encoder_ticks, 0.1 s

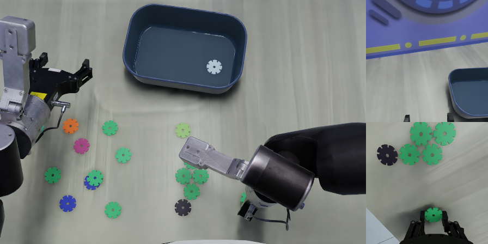R joints 94 39 -125 -124 122 49 -43, 235 -123 31, 0 0 -100, 86 -50 0, 31. L joints 3 25 5 -126 -39 60 18, 462 216 156, 81 -14 -57, -17 -98 -1, 69. Camera 149 2 858, 28 0 -96, -1 -100 -1
3116,2494,624,636,3438,2608,1559,31,2087,2335,2101,616,1599,2735,2254,69

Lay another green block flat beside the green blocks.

3119,2492,626,636,3443,2610,1559,21,2087,2335,2101,616,1599,2735,2254,69
